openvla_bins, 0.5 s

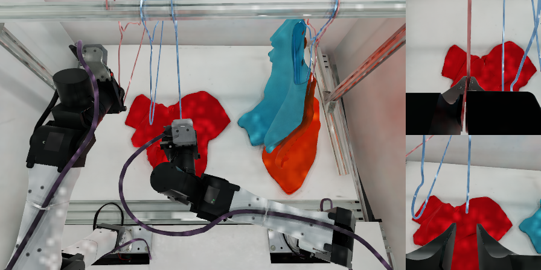R -57 -15 621, -8 -88 48, 100 -7 4, 28. L -219 -115 614, 8 -65 76, 100 1 -9, 4. Camera 900, 1 -35 -94

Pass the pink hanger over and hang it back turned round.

128 128 128 128 128 128 76 128 140 136 123 128 128 0
